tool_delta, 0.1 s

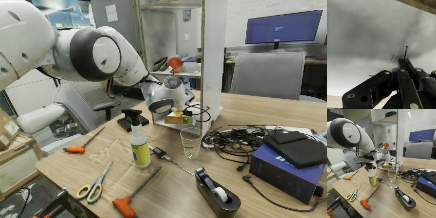R 70 452 824, 14 82 56, -97 -1 25, 2. Camera 486, -3 42 91, 100 8 0

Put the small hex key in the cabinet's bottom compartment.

R500499504501500499498
